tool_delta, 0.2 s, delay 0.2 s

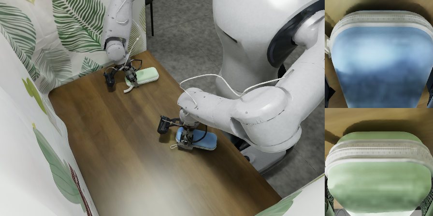R -149 857 779, 25 97 9, -35 0 94, 83. L 102 855 441, 1 100 0, 24 -1 97, 92. Camera 873, -1 82 57, 100 1 0

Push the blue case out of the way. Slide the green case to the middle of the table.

R500484489502500508477 L500500500500500500469
